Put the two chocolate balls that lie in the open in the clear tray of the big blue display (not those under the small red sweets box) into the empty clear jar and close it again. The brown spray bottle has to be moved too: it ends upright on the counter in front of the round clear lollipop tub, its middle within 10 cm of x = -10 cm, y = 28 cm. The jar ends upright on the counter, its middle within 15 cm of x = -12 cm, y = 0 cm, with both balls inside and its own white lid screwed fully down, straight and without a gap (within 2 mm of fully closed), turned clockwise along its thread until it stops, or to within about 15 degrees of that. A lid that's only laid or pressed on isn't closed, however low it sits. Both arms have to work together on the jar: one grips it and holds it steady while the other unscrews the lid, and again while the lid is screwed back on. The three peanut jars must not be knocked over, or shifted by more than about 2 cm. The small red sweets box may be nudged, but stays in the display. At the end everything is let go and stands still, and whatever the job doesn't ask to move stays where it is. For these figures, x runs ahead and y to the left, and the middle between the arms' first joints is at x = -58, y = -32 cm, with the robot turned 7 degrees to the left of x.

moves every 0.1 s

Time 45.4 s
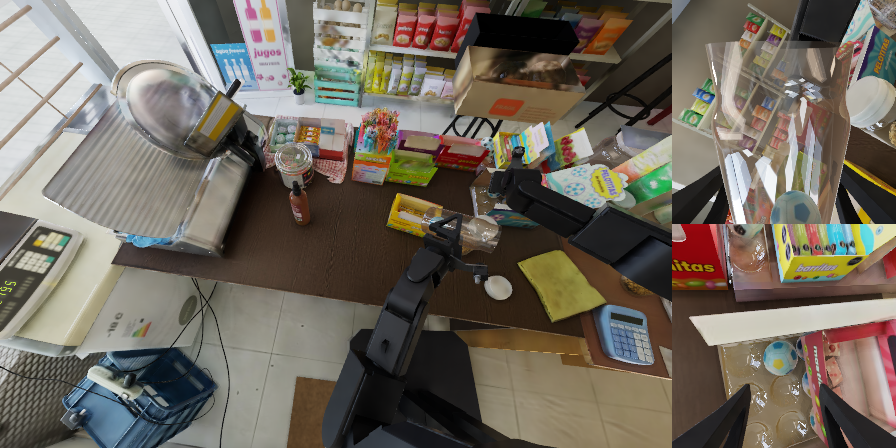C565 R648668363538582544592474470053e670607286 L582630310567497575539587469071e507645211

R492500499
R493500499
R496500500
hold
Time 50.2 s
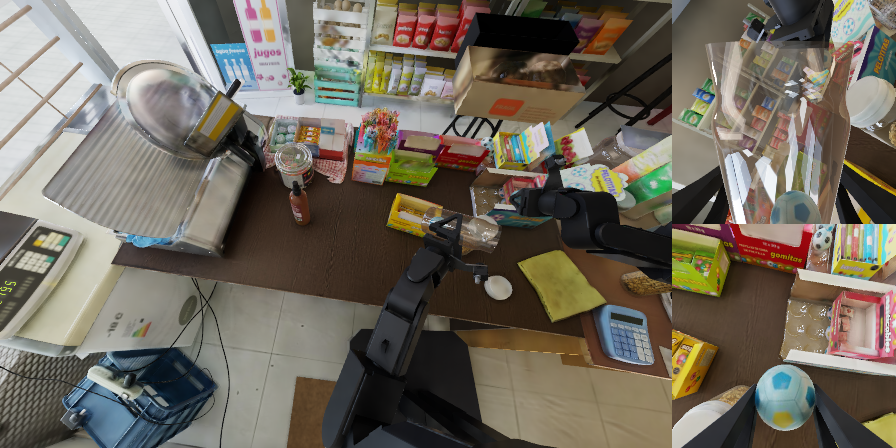C565 R629637330500580560600496506041e695601279 L582630310567497575539587469071e507645211

R473471440504478511500
R475469442504478512500
R476469442504479512500
R477469441503480512500
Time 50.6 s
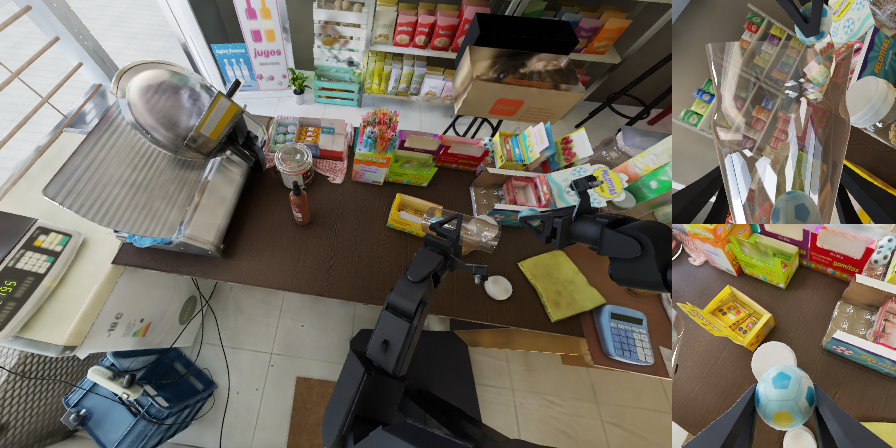C565 R618624310470573562594509534041e701603274 L582630310567497575539587469071e507645211

R476469441504479511500
R477469442504479511500
R481477452502483509500
R483483462502487508500
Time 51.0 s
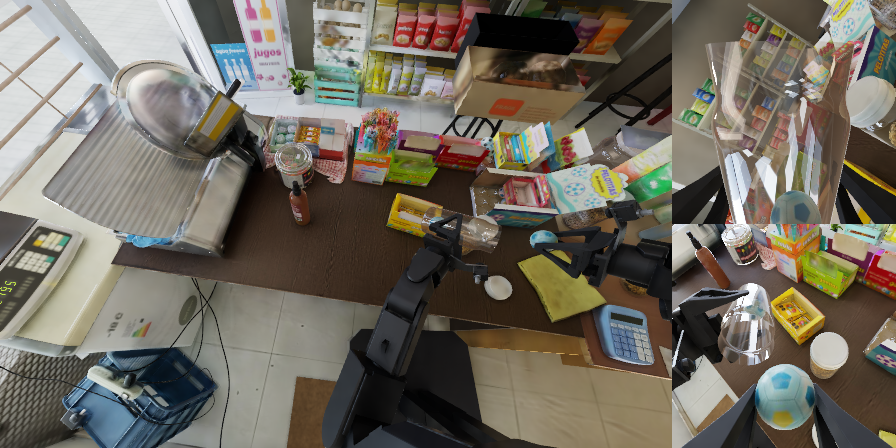C565 R609612291447564556580517557041e701606272 L582630310567497575539587469071e507645211

R479496481501491505500
R473507494499493504500
R473515506498497502500
R479520515
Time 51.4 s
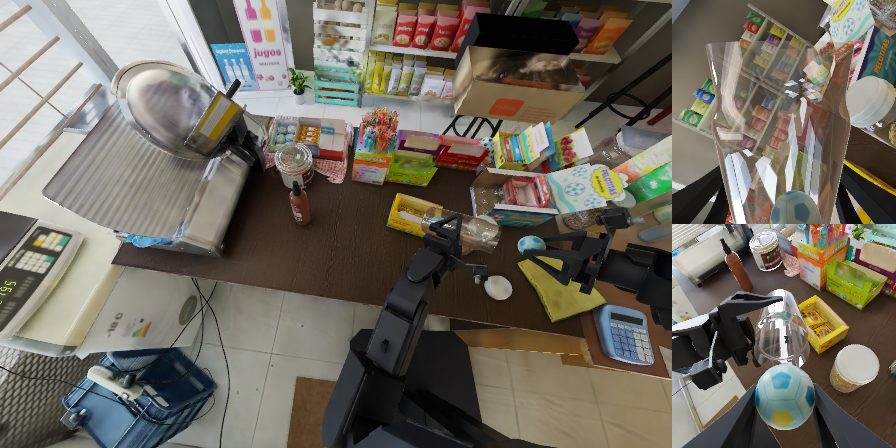C565 R600613290439559553575519564041e697610272 L582630310567497575539587469071e507645211

R483518513
R486517509497500499500
R488514507e489515496
R488513508e488515496
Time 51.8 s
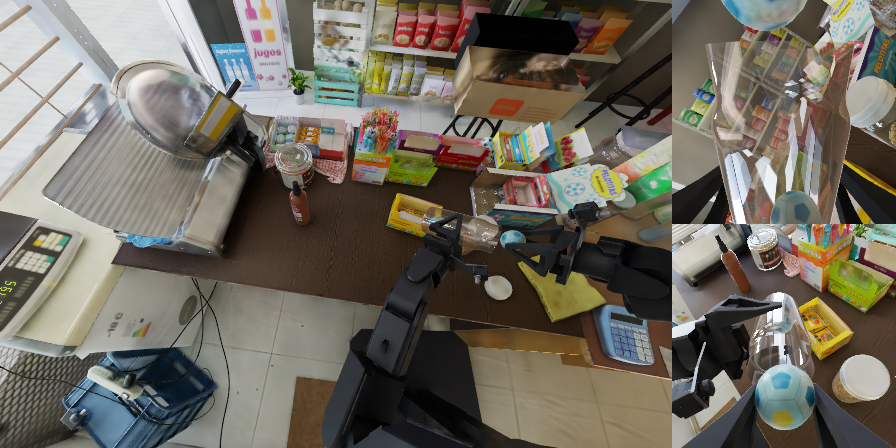C565 R596617294440560552574519564041e693612273 L582630310567497575539587469071e507645211

R488512508
R488512507
R492509503
R495507500
